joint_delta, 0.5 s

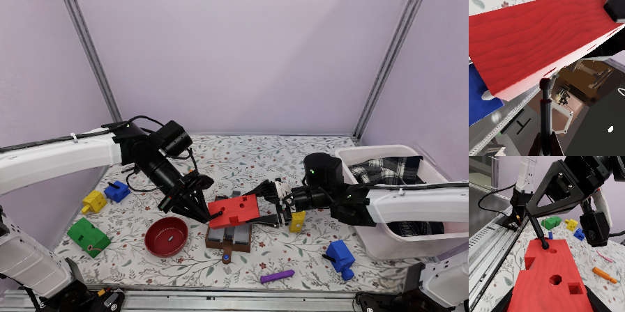R joints 52 82 40 23 -41 -32, 157 -19 209, -6 97 -23, 93 14 34, 60. L joints -44 87 74 -60 60 -47, 113 83 236, -50 -71 -49, 12 -61 78, 9. Camera -172 9 649, 77 2 -64, 2 -100 -1

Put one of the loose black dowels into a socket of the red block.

R498501500507495498460 L501506506497502504491
